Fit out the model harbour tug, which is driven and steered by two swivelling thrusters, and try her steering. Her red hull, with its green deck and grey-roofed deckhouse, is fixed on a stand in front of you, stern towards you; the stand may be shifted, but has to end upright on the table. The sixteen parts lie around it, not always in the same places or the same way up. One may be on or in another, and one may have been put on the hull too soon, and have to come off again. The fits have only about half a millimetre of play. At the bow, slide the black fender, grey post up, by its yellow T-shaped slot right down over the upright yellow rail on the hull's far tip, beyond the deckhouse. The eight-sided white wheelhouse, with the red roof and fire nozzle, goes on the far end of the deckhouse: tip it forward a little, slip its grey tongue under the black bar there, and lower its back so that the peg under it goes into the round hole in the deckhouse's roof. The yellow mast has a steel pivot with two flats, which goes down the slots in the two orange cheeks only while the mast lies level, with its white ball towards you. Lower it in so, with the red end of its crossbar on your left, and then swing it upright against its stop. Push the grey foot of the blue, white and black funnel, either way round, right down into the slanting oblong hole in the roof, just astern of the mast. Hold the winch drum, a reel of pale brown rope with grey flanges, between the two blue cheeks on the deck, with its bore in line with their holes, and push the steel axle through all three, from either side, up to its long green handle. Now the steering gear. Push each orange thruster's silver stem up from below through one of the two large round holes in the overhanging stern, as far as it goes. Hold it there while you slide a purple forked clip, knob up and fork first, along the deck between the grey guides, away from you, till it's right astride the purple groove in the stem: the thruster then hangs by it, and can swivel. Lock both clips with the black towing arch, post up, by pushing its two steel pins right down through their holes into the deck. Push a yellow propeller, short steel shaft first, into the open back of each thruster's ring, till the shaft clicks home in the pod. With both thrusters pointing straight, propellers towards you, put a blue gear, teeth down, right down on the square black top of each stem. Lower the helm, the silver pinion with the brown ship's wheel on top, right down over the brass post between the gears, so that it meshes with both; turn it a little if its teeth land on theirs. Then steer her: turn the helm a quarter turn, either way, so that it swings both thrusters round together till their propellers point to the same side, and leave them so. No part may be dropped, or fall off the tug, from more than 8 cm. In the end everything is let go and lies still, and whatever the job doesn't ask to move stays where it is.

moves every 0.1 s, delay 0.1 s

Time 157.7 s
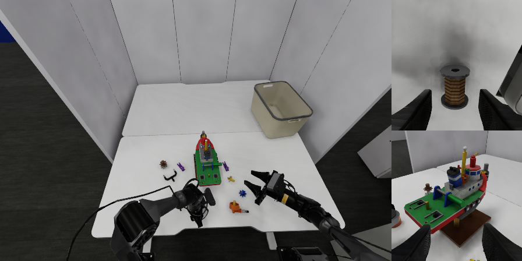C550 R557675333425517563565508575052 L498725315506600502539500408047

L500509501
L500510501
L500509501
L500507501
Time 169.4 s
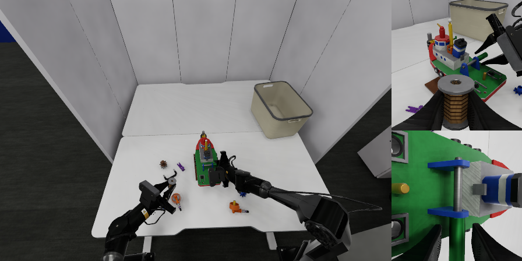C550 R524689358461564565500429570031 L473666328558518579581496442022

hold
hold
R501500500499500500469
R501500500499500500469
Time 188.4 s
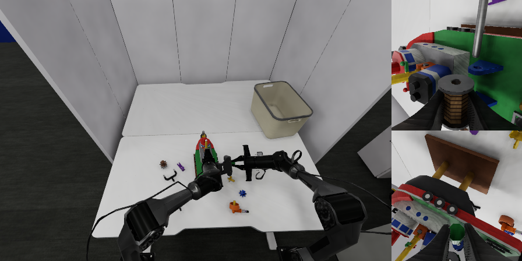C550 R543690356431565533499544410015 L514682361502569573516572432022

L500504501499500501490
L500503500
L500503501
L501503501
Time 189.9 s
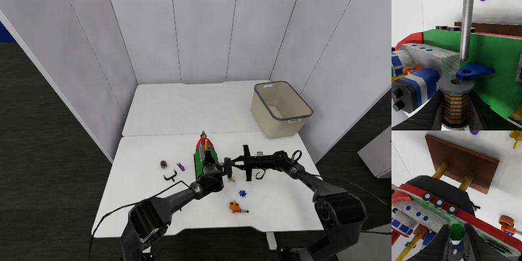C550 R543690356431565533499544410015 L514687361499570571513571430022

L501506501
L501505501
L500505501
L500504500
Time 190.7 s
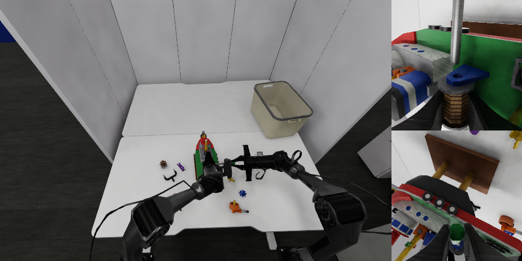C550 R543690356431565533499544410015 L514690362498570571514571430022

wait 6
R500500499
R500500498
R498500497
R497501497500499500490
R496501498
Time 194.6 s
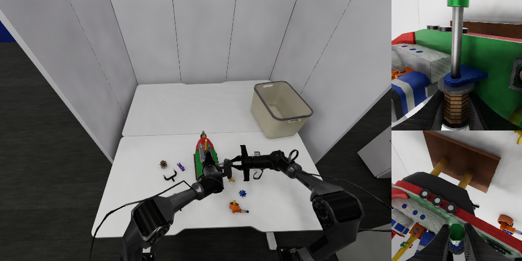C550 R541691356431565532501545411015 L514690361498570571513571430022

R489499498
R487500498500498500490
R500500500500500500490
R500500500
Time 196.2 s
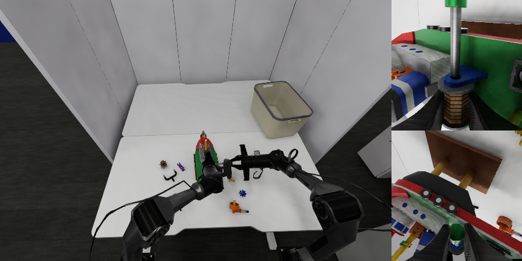C550 R540690357432566532503546411015 L514690361498570571513571430022

R494500499
R494500499
R494500499
R494500499
R495500499
R495500499
R494500499
R494500499
R497500498499500500490
R500500497498502501490
R500500497498502501490
R499501497
R498501498
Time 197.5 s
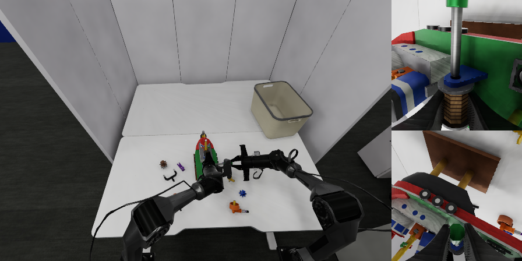C550 R540690357432566531501544410015 L514690361498570571513571430022

R497500498
R496500499
R495500499500499500490
R494500499
R494500499
R494500499
R494500499
R494500499
R494500499
R494500499
R494500499
R494500499
R497500499
R500499499500500500490
R501499499
R500500498
R498500498
R498500498
R498500498
R497500498
R496500498
R495500499500499500490
R494500499
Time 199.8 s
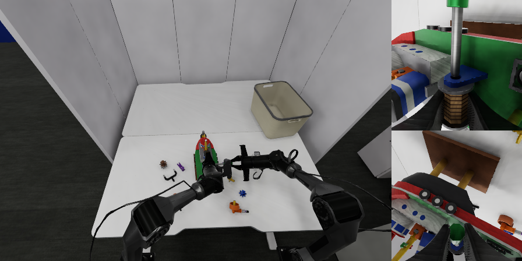C550 R540690356432566532501544410015 L514690361498570571513571430022

R494500499
R495500499
R495500499
R494500499
R494500499
R495500499
R495500499
R494500499
R498500499
R501500499500500500490
hold
R500500498
R499500498
R498500498
R498500499
R497500499
R496500499500499500490
R495500499
R494500499500498500490
R494500499
R494500499
R495500499
R494500499
R495500499
R495500499
R494500499
R494500499
R496500499
R498499499500499500490
R497500499
R495500499
R493500499
R491500499500497500490
R488500500500497500490
R486500500500497500490
R485500499500497500490
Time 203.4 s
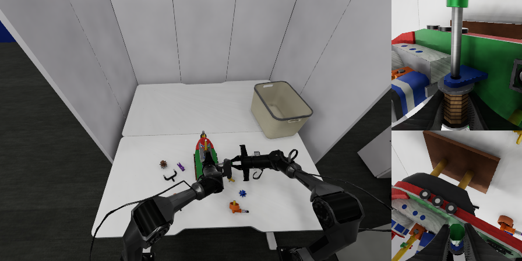C550 R540690357432566532501544410015 L514690362498570571513571430022

R484500498
R483500498 L502500499
R500500500500500500490 L502500499
R500500500 L502500499
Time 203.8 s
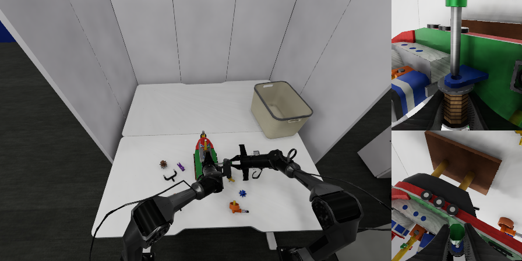C550 R540690357433567532502545411015 L514691362497570571513571431022

L502500499
L502500499
R501500498 L502500499
R504499497499501500490
R506499497499502500490
R507498496
R507498498
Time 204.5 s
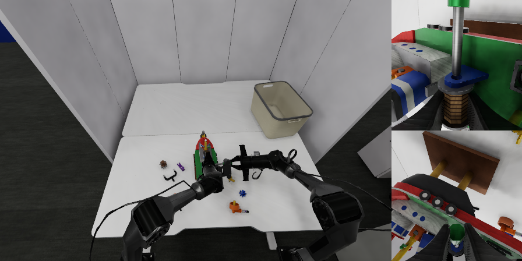C550 R540691356433567532501544410015 L514691362497570571513571430022

R507498500
R505499502
R504500502
R503500502
R503500502
R503500502
R503500502
R503500502
R503500502
R503500502
R502500502
R502500502
R502499502
R502499502
R502499502
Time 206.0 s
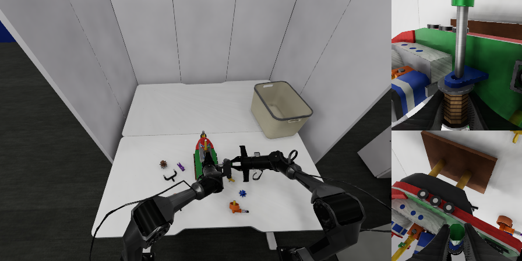C550 R540690355433567532500544410015 L514691362497570571513571431022

hold
R504499502
R506498502501501500490
R506498502
R505498501
R503500500
R501501499
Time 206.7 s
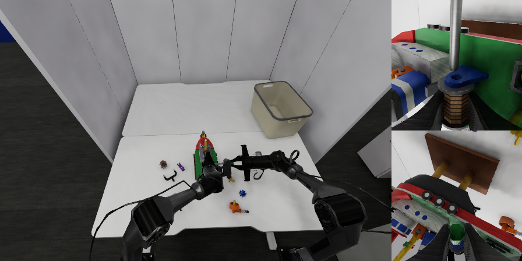C550 R541690356433567534499544410015 L514691362497570571513571431022

R499502499
R498501499
R497501499
R498501500
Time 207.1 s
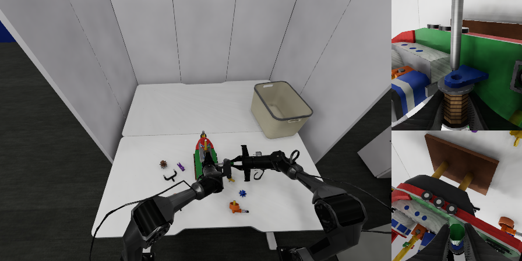C550 R542690356433567534499545410015 L514691362497570571513571431022

hold
hold
hold
R498501500
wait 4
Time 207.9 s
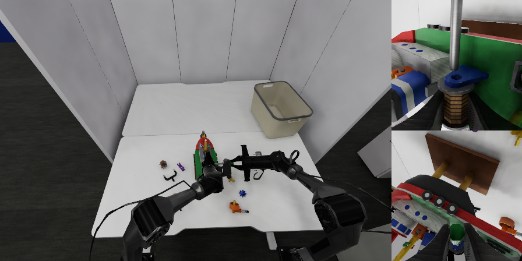C550 R541690356433567534499545411015 L514691362497570571513571431022

hold
R499501499499499500490
R499501498
R499501498
R498501498
R497501499
R497501499
R497501500499498500490
R497500501
R497499501
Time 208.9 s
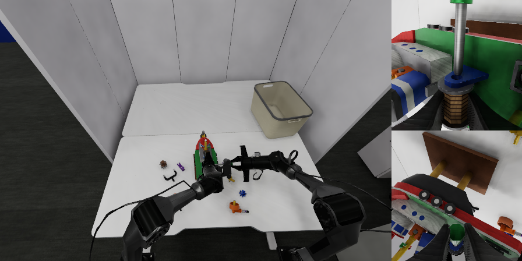C550 R540690356433567533500544410015 L514691362497570571513571431022

R498498499
R498499499
R499499499
R499499499
R499499499
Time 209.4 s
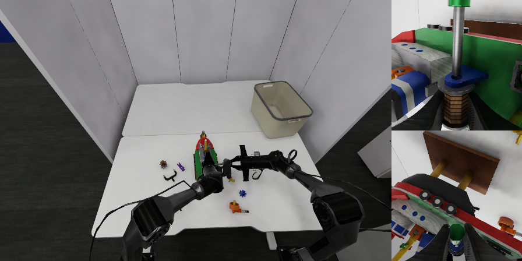C550 R540690356433567533500544410015 L514691362497570571513571431022

hold
hold
hold
R499498499501499501490
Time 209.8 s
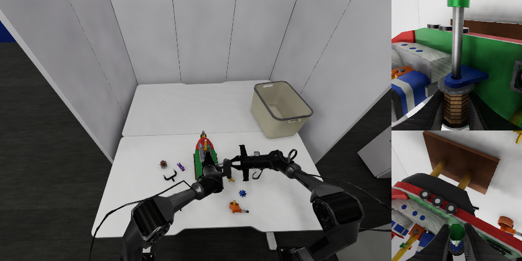C550 R540690356433567532501544410015 L514691362497570571513571431022

R498497499
R497498499
R496499499
R494499499
R492499499501498501490
R490499499
R487499499500497502490
R500500500500500500490
R500500500
hold
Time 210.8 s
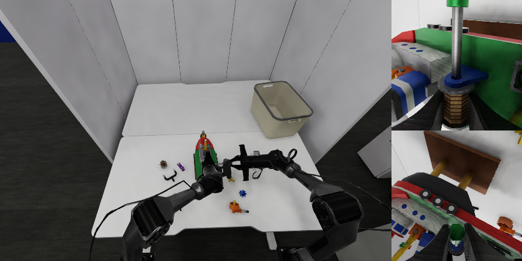C550 R540690357433567532502545411015 L514691362497570571513571431022

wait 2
R501499498
R503498497500501500490
R506497496500502500490
R506497496
R506497497
R506498499
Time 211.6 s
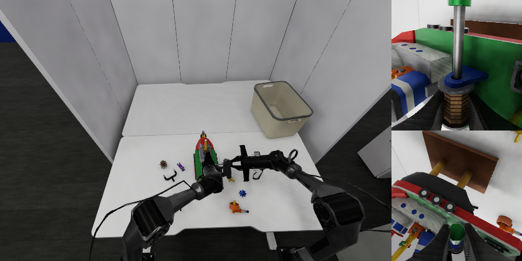C550 R540690356433567532501544410015 L514691362497570571513571431022

R504500499
R502500499
R501500499
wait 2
R502499501
R502499501
R502499501
R502499501
hold
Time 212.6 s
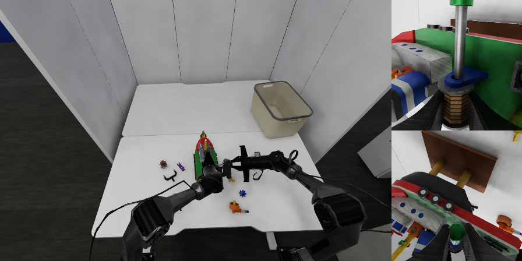C550 R540690355433567532501544410015 L514691362497570571513571431022

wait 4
R503500501
R506501501500501500490
R506501500
R505500500
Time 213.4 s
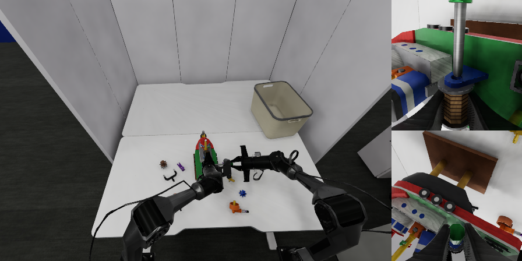C550 R541690355433567533500544410015 L514691362497570571513571431022

R503500501
R501500501
R499500500
R498500500
R498500500
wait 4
R498501501
R498501500500499500490
R497501500
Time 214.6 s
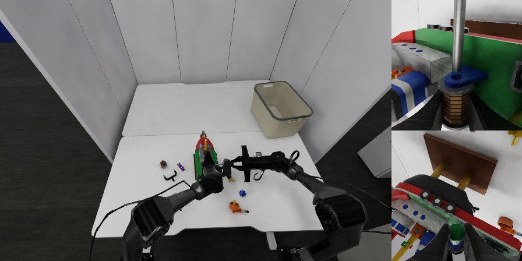C550 R541690355434567534499545410015 L514691362497570571513571431022

R496501500
R495501500500498500490
R495501501
R496501502
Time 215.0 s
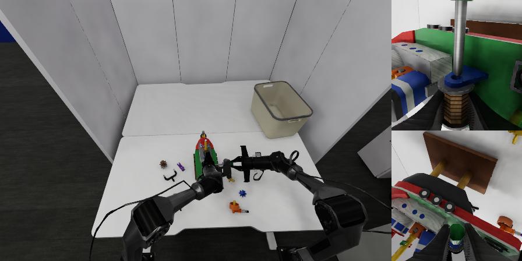C550 R541690355434567533500545410015 L514691362497570571513571431022

R497501502
R497501501
R497501501
R498501501
R498500501
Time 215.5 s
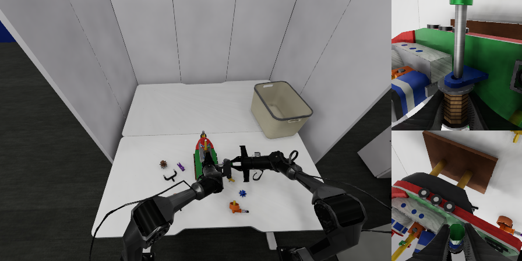C550 R540690355433567533501545410015 L514691362497570571513571431022

hold
hold
hold
hold
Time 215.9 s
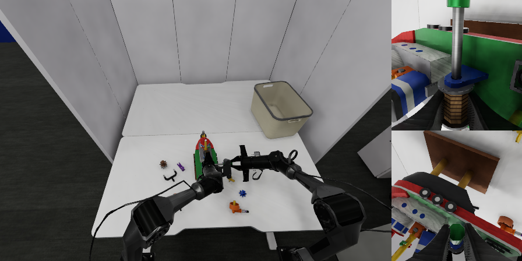C550 R540690356433567533501545411015 L514691362497570571513571431022

R499501500499499502490
R499502500498499503490
R498501500498498503490
R497500500
R496500500
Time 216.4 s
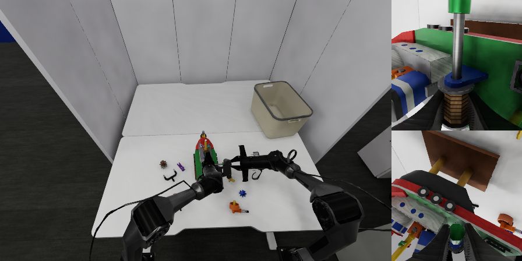C550 R539690356432566531501544410015 L514691362497570571513571431022

R495500500500498500490
R494500501
R492500500
R491500500
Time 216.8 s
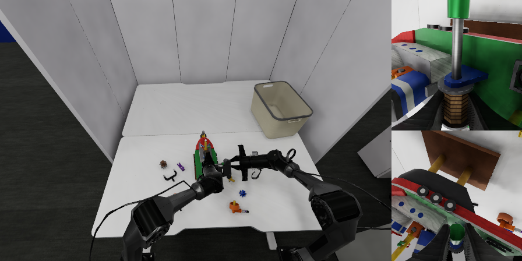C550 R538690356431566530502543410015 L514691362497570571513571431022

R490499500
R489499499
R494499500
R497500500
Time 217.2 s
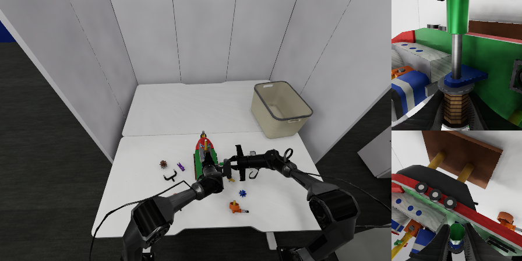C550 R535690356431566530503544410015 L514690361497570571513571431022

hold
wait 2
R498499500500501501490 L500500501500500501514
R496499500 L500500501500500501509
R494499500 L500500500500500500507
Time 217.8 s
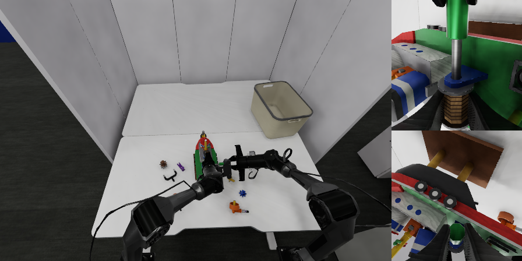C550 R535690356431566530503544410015 L515690361499570571513571431028

R493500500 L492502502
R492500500 L492502502
R490500500 L493502501
R488500499 L493502501
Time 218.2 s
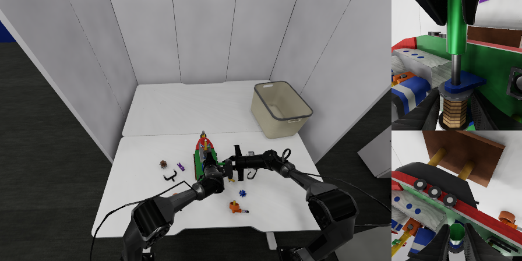C550 R533690356431566530502544410015 L516690361500570571513571431032

R489500499 L494502501
R490500500 L494502501
R492500500 L494502501
R493500500 L494502501
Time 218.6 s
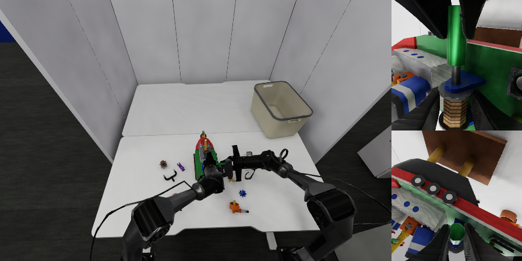C550 R531690356431565530502544410015 L516690361500570571513571431032

R494500500 L495501501
R492500500 L495501500
R491500500 L496501500
R491500500 L497501500
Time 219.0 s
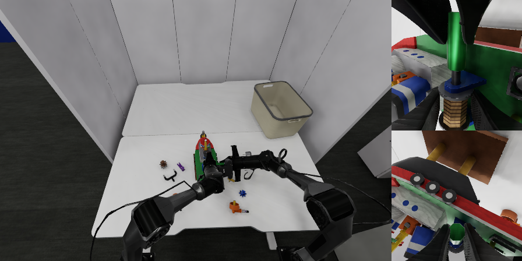C550 R530690356431565530502544410015 L516690361500570571513571431032

R491500500 L497501500
R492500500 L497501500
R493500500499500501490 L498501500
R494500500
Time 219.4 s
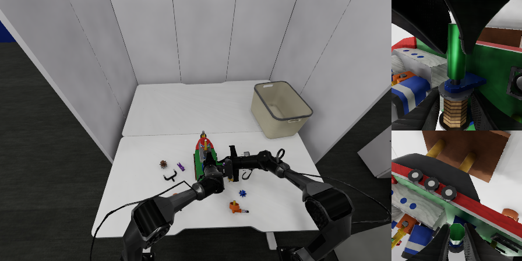C550 R528690355431565530502544410015 L516690361499570571513571431032

R500500500500500500490 L500500500
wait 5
R499500500
R498500500
hold
R498500500
R498500500
R498500500
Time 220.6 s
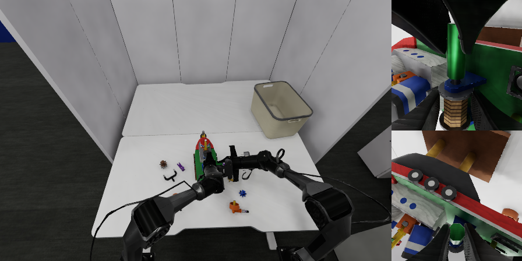C550 R528690355431565530502544410015 L515690361499570571512571430032

R498500500 L502498500
R498500500 L503497501
R500500500 L503497501
R500500500 L503497501
